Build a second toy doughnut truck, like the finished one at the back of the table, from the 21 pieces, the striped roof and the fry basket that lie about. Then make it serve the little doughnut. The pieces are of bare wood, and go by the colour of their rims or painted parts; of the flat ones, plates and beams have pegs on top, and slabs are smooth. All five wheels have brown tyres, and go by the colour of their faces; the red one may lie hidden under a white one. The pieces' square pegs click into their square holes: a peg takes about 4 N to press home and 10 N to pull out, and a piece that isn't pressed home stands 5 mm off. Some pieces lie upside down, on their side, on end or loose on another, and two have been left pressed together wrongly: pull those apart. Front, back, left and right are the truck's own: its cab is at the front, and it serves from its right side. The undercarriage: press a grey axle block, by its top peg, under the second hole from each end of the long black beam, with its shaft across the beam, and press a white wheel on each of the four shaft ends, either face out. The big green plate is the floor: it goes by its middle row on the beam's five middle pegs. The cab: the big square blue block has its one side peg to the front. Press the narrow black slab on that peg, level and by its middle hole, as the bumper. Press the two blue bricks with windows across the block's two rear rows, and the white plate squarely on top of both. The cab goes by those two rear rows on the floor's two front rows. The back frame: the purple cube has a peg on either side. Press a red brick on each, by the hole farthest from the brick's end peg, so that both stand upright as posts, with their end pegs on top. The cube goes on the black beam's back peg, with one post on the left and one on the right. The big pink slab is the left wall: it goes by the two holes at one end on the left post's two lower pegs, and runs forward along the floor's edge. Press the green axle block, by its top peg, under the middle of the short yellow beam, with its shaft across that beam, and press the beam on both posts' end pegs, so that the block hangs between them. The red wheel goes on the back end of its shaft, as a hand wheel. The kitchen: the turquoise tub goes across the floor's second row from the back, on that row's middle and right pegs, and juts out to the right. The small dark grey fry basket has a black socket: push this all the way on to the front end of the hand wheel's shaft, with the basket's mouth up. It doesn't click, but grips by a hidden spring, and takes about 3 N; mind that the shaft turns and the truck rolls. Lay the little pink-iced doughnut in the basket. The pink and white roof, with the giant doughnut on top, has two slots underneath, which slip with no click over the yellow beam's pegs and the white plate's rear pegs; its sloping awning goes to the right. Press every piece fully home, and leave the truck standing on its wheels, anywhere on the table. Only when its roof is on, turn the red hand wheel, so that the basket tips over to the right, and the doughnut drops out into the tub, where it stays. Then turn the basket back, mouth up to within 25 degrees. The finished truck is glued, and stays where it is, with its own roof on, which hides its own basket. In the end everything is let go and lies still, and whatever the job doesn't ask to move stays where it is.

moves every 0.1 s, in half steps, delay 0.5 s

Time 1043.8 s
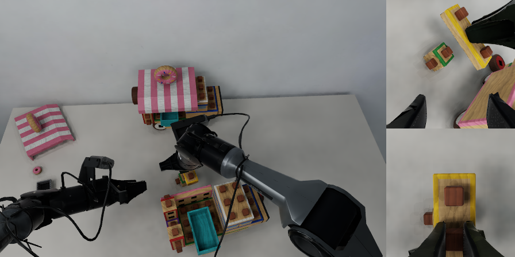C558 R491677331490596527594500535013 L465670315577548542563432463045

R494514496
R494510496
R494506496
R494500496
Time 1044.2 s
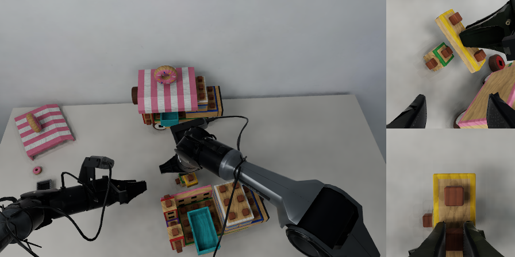C558 R491680330490596527594500535013 L465670315577548542563432463045

R494498494
R494498496
R496498496
R496498496
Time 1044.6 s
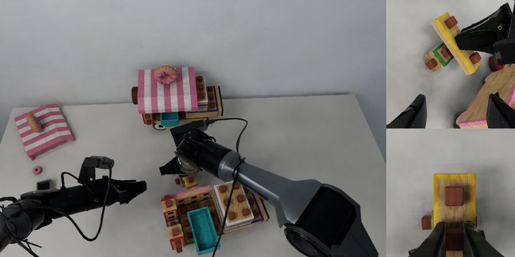C558 R490682330490596527593500536013 L465670315577548542563432463045

R496498496
R496498496
R496498496
R496498496
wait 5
R500502502
R500506502498498500490
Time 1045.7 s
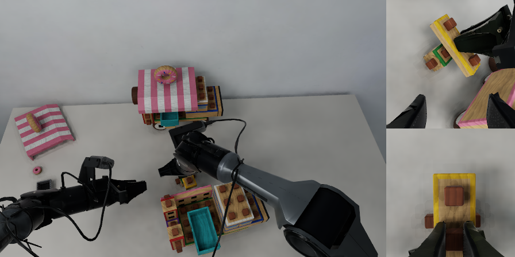C558 R490682330490596527593499536013 L465670315577548542563432463045

R498508502
R498510502
R498508500
R498504502
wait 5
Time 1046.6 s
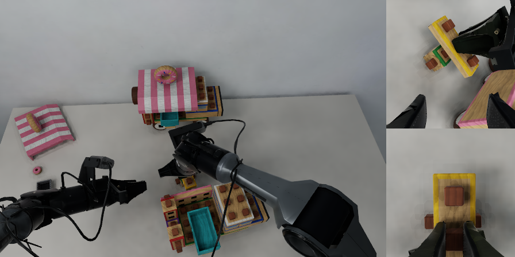C558 R490683330490596527593499536013 L465670315577548542563432463045

hold
hold
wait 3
R498498504
R498498504
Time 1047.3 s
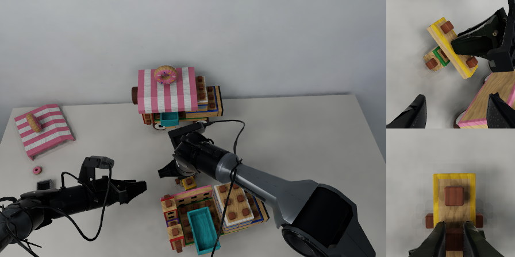C558 R489683329490596526593500537013 L465670315577548542563432463045

hold
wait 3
R504500500498500502490
R506500500496502502490
R506500500
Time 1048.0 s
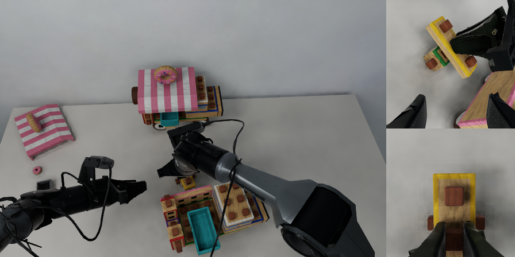C558 R489683330489596527593500537013 L465670315577548542563432463045

hold
hold
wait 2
R502500498
R502502498
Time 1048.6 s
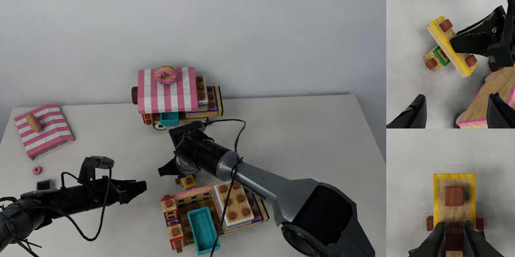C558 R489683330489596525593501536013 L465670315577548542563432463045

R502504498
R502506498
R502508498498500498490
R502508498
R502510498
R502510498
R502510498
R504510498
R504512498498500498490
R502514496
R502512496
R500500500500500500490
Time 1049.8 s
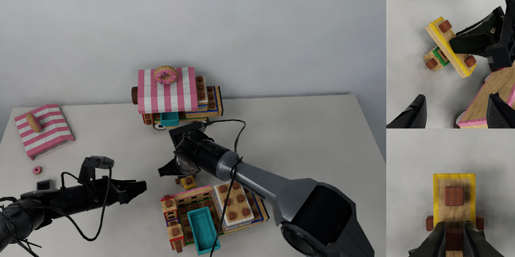C558 R489684330489596525593501536013 L465670315577548542563432463045

hold
hold
hold
R500496500
R500490500
R500490498
R500494498
R502496498
R500498498
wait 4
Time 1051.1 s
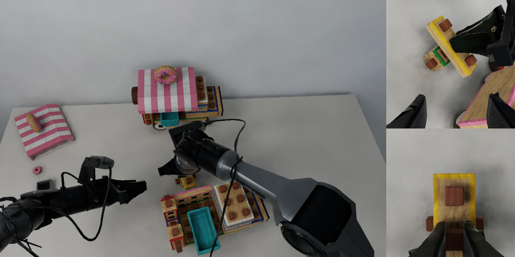C558 R489683330489596525593501536013 L465670315577548542563432463045

hold
hold
R500498496
R500498496
R500498496
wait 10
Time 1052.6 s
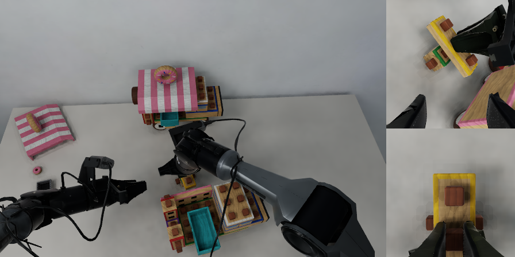C558 R489683330489596525593501536013 L465670315577548542563432463045

hold
R500502500
R500504500
R500504500
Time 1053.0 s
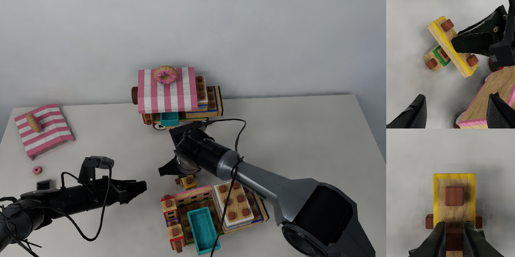C558 R490683330489596525593501536013 L465670315577548542563432463045

R500504502
R498504502
R498506502500500500490
R498506502
R496506502
R498508502
R498510502500500498490
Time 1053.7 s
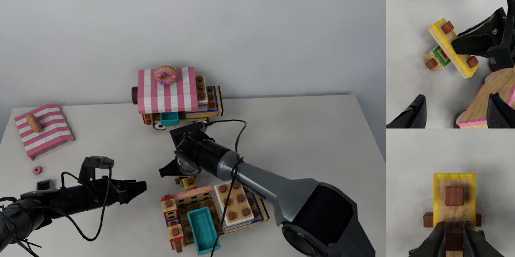C558 R490684329490597524593501536013 L465670315577548542563432463045

R498512502
R498512502
R498514502
R498516502498500498490
R498516502
R500514502
R500500500500500500490
hold
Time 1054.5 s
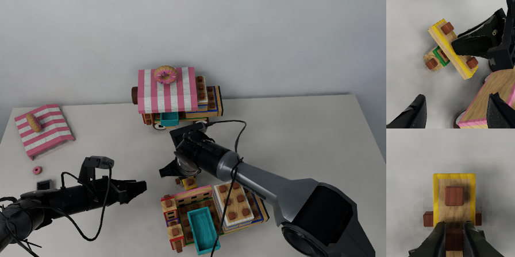C558 R490684329490597524593500536013 L465670315577548542563432463045

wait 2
R500496500
R500492500
R498492502
R496492504502498502490
R494494506
R492496506
R492496506
R492496506
R492496506
R492496506
R494496504
R494498504
R496500502
R496500502
R496500502
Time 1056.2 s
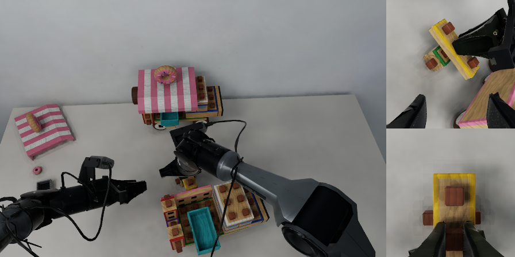C558 R490683329490597524593500536013 L465670315577548542563432463045

R496500502
hold
R496500502
R496500502
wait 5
R500502500502498500490
R498504500
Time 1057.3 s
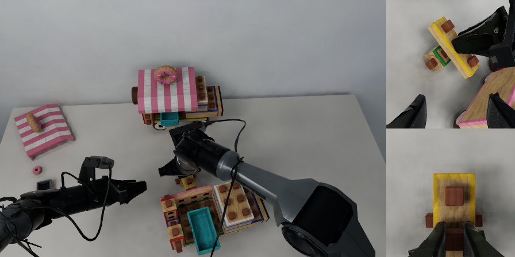C558 R490683330489596525593501536013 L465670315577548542563432463045

hold
R504504498
R506504498
R506504498
R506506498
R506504498
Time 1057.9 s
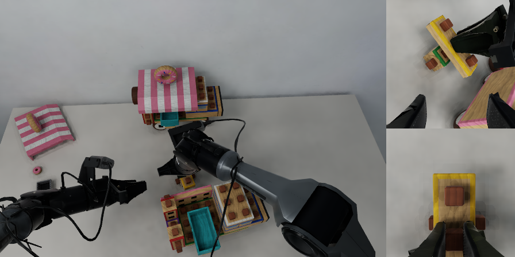C558 R489682330488596526593502537013 L465670315577548542563432463045

R506504498
R506504498
R506504498
R506504498
R506504498
R506504498
R504504500
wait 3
R504500500
R506502500
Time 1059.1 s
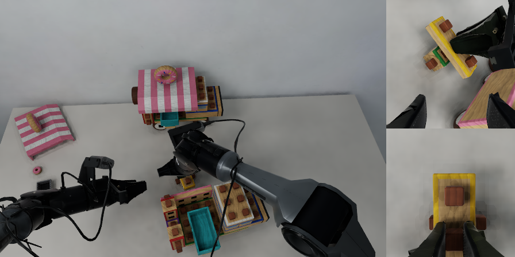C558 R489683330488596525593501537013 L465670315577548542563432463045

R506502500
hold
R500496504
R500496502
R500496502
R500496502
R500496502
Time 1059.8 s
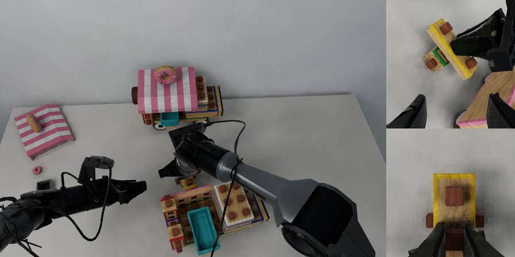C558 R490684329489596525593501537013 L465670315577548542563432463045

R500496502
R500496502
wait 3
R500498500
R500502500
hold
R500506500
R502506500498498498490
R502508500
R502508500
R502510500
R502512498
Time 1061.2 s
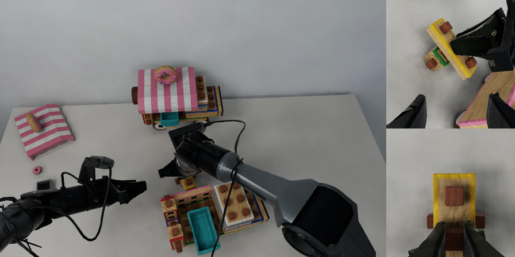C558 R489684329489596525593501538013 L465670315577548542563432463045

R502512498
R502512498
R502512500
R502512498
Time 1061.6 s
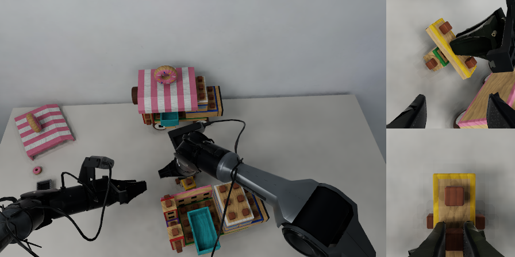C558 R489684329488596526592501539013 L465670315577548542563432463045

R502510498
R502510498
R502510498
R504510498
R502512498
R502510498
R502510500
R502510498
R502510498
R504510500
R502510498
R500500500500500500490
hold
hold
hold
R500496500
R500490500
R500490500
R500492500
R502492502500502500490
R502494502
R502494502
R502494502
R502494502
R502494502
R502494502
R502494502
R502496502
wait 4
R500500500
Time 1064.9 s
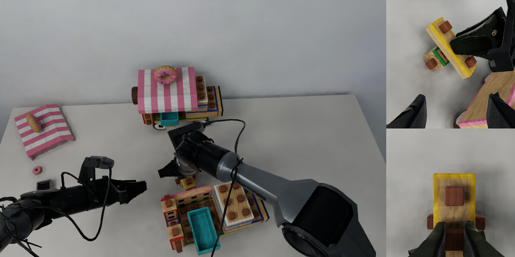C558 R489683330488596526592501539013 L465670315577548542563432463045

R500502500498502498490
R500504498
R500506498
R500512498
R500514498
R500514498
R500516498
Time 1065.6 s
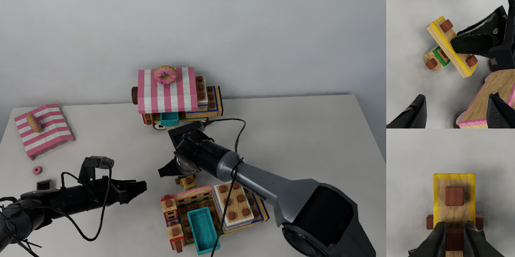C558 R489682330489596526592501538013 L465670315577548542563432463045

R502516496498500498490
R502516496
R502518496
R502520496498498496490
R502518496
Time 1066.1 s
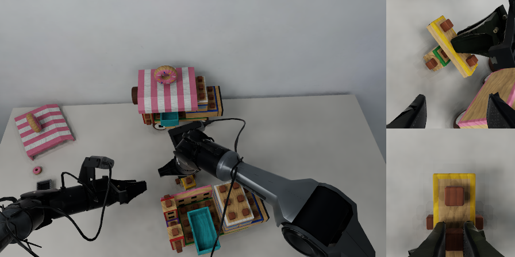C558 R489683330489596525593501538013 L465670315577548542563432463045

R500516496
R500514496
R500512496
R500512496
R500512496
R500512496
R500512496
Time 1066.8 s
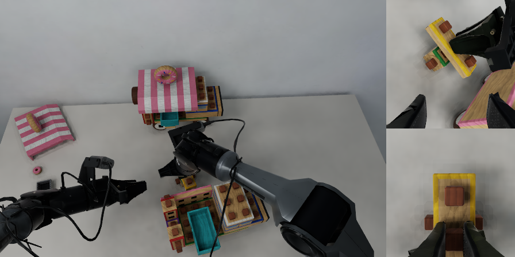C558 R490684330490596525593500538013 L465670315577548542563432463045

R500512496
R500512498
R500500500500500500490
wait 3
R498504498
R498506496502500502490
R498508496
R498510498
R502518494498500498490
R504524492496500498490
R509530488494500496490
R515538485492500494490
R519548479489500489490
R525558473487502485490
R530564468483502483490
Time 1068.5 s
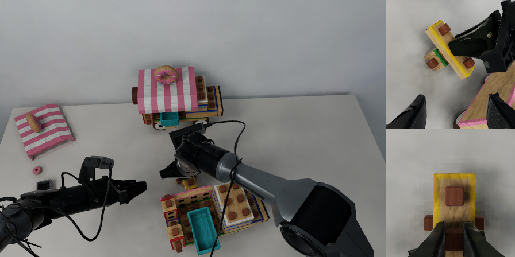C558 R490685329490596525593500538013 L465670315577548542563432463045

R534568466483502483490
R534566468483502483490
R532564468483502483490
R515540481490500491490
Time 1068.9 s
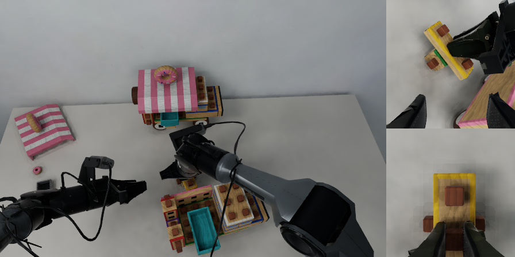C558 R490686329490596525592499538013 L465670315577548542563432463045

R502520492496500498490
R496510498500500500490
R492498502502500504490
R494500502
R496504502
R496504500
R494502500
R494502500
R494504500
R494504500
R494502500
R494502500
R494504502
R496504502
R494502500
R494502500
R494504500
R494504500
R494502500
R494502500
R496504502
R496504502
R494502500
R494502500
R494502500
R494502500
R494504500
R496502502
R498494500
R500484498500500498490
R506466506498498498490
R513450515498496500490
R530454536500490500490
R547466555500486500490
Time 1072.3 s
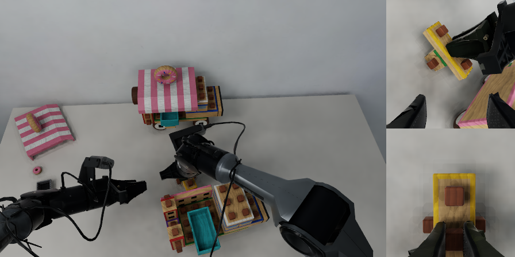C558 R490686329490596525592500538013 L465670315577548542563432463045

R549474559500486502490
R553478561500484502490
R555480559500482502490
R542484546500484502490
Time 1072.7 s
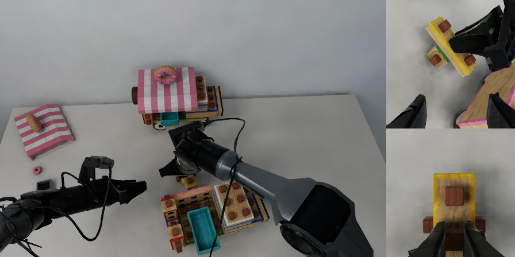C558 R491683331490597524592499540013 L465670315577548542563432463045

R536498538502486502490
R532512532502488500490
R521522523502492502490
R511528517
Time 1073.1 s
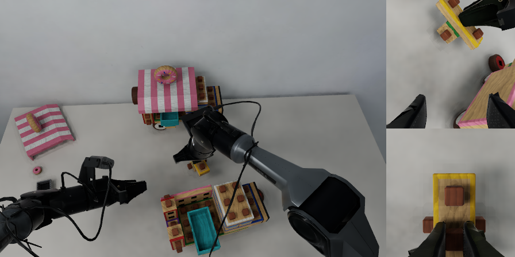C558 R501680343487596524588500548013 L465670315577548542563432463045

R502524508
R498518504
R498510502
R498506504
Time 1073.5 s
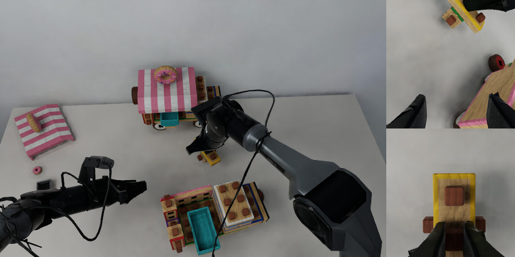C558 R506682347486596524585499553013 L465670315577548542563432463045

R498504504
R500502502
hold
hold
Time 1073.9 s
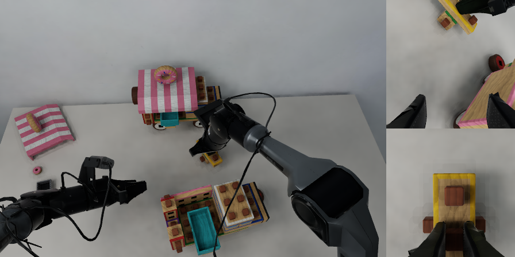C558 R507686348486596523585499553013 L465670315577548542563432463045

R500502502500498502515
R500502500500498502515
R500502500500500500512
hold
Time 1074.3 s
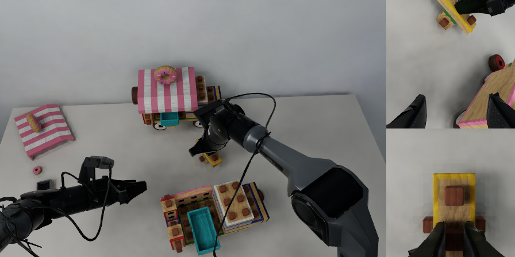C558 R506686348486596524585499553013 L465670315577548542563432463045

hold
hold
R500494498
R502486496
R504474494
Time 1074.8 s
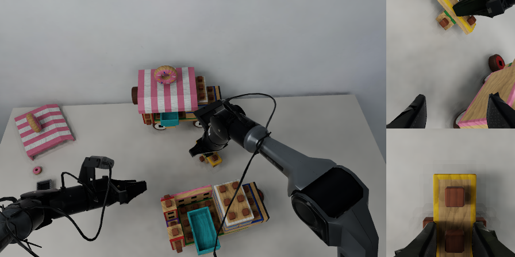C558 R506687348485596524584500554026 L465670315577548542563432463045

R507462490
R507456490
R507452490
R504460494
R502466494
R502472498
R500478498
R500480500
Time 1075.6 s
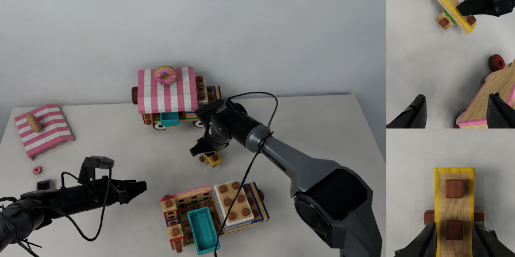C558 R507683347486596523584500554026 L465670315577548542563432463045

R500480500
R500480500
R500482500
R500482500
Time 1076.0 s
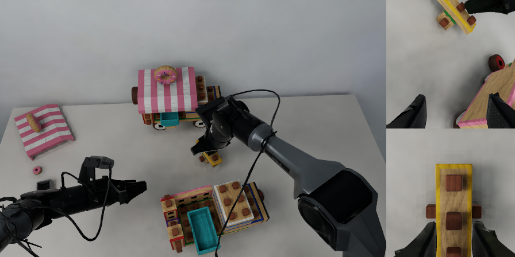C558 R508681346486596523584500554026 L465670315577548542563432463045

R500484500
R500486500
R500488498
R500488498
R500488498
R500490500
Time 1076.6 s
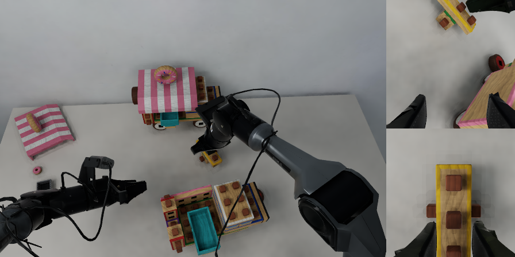C558 R508680346486596523584500554026 L465670315577548542563432463045

R500490498
R500492500
R500492500
R500494500
R500494500
R500494500
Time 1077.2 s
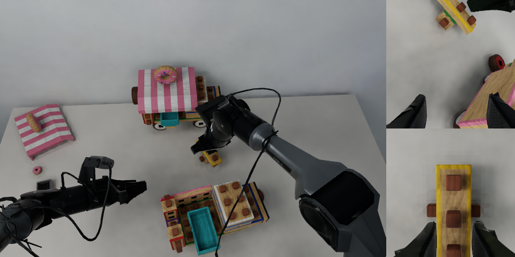C558 R508680346485596524584500554026 L465670315577548542563432463045

R500494500
R500494500
R500494500
R500496500
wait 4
R508484502502502502500 L508498504500506504507
R516470507504504502500 L516496509502514506507
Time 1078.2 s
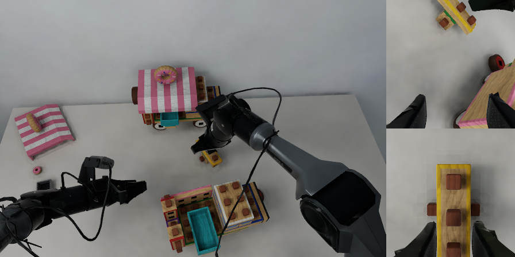C558 R508679346485596524584500554026 L465670315577548542563432463045

R530448510506506504500 L525492517503522512518
R540434510508508506500 L533490524505528516515
R538438508508508506500 L531490522505526516508
R540436504510508505500 L531492524505526518516
R542438500510508505500 L531494526505524520516
R544442498508508502500 L531494526507524520508
R548440497508510504500 L532496530507522522517
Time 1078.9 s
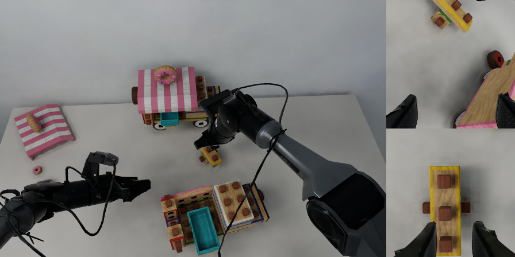C558 R511672348484595527586500551026 L469669317579551535562435456065

R550440493508510504500 L532498532509522524517
R549444491508508502500 L530500534509520524509
R549444489508508502500 L534504540510520529500
R551444487508510502500 L540510546512520531500
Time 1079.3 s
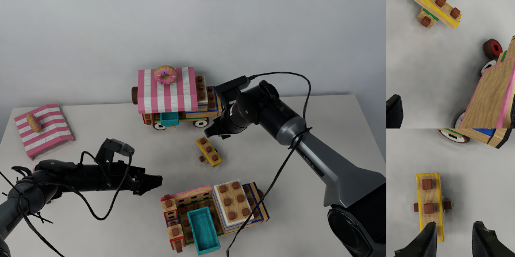C558 R517659349481592535589501546026 L474667320578557525560442445081

R541462488504508502500 L532510542513514527500
R535468488504506502500 L537518548514512529500
R533470486504506502500 L543522556518512531500
R525482489 L537518550517510525500
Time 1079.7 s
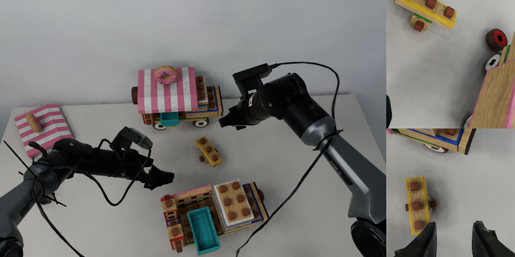C558 R526646349481589542592501540026 L481668325573567516558453433098

R519488491 L539522552519508525500
R514494493500502500500 L545526556521506525500
R512496493 L547526559521506525500
R508500494 L553524555523506521500
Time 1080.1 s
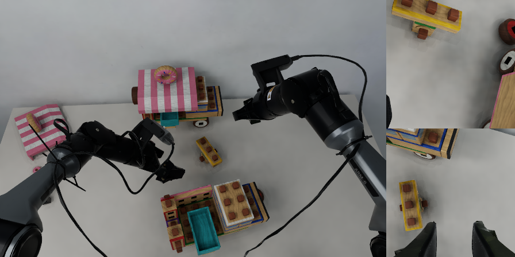C558 R531639347481587546593501537026 L486671330565575513557464426098

R504506496 L551518551523504517500
R502510498 L550514547523502515500
R502510498 L544508542521502511500
R502510498 L528498532516500507500
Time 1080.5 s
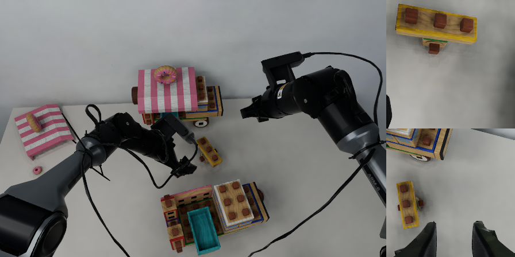C558 R534635346481585548594501535026 L494677337553583515555479419098

R502510500 L523498527514500503500
R502508500 L523498527512500503500
R500508500 L525498527512500501500
R500508500 L525496525512500501500
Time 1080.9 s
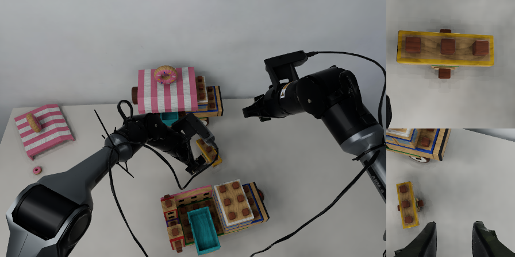C558 R534635346481585548594501535026 L500681342547586520554490416098

R500508500 L523496523512500501500
R500508500 L521496521512498499500
R500508500 L521498521510498499500
R500506500 L519498519510498499500
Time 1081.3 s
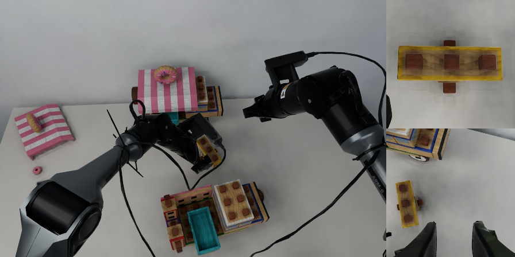C558 R534635346481585548594501535026 L503683344544587521553494415098

R500504500 L515494517508498498500
L511490517508498498500
L509486517508498496500
L509486517508498496500
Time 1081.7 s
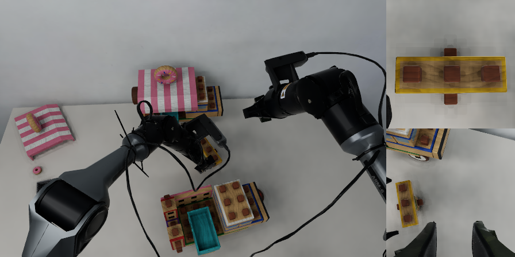C558 R535635346481586548594501535026 L505685345544587523553496415098

L509486515508498496500
L509486515508498498500
L509486515508498498500
L509486515508498496500
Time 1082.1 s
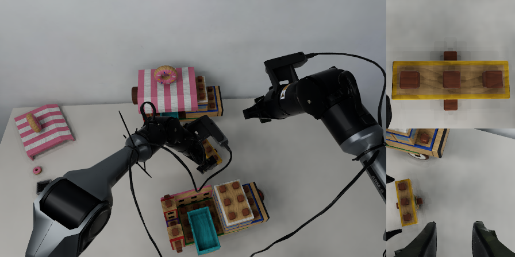C558 R535636346481586548594501535026 L505686345543587523553496415098

L509486515508498496500
L509486515508500496500
L509486515508500496500
L509486515508498496500
L509486515508498496500
L509486515508498496500
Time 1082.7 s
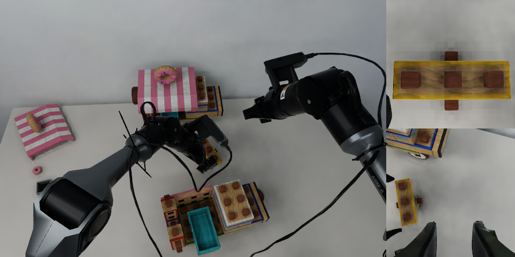C558 R535636346481586548594501535026 L505686346543587523553496415098

L509486513508498498500
L509486513508498498500
L509486513508498496500
L509486513508500496500
L509486513508500496500
L509486513506500496500
L509486513506498496500
L507486512506498496500
